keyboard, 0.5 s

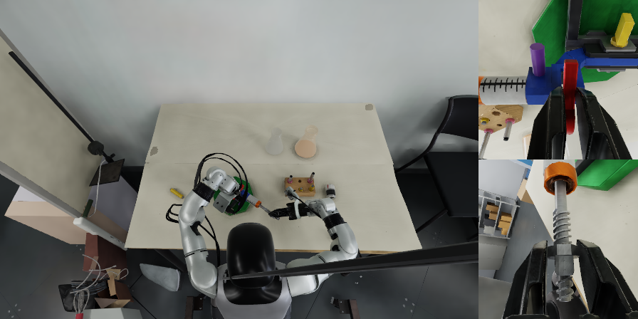R 101 947 348, -94 35 1, 33 86 40, 23. L -35 917 419, 13 96 27, -79 -7 61, 9. Camera 1053, -2 85 53, 100 3 0

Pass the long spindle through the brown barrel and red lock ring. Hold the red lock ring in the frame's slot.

R> x23 L> f9 w1 x9
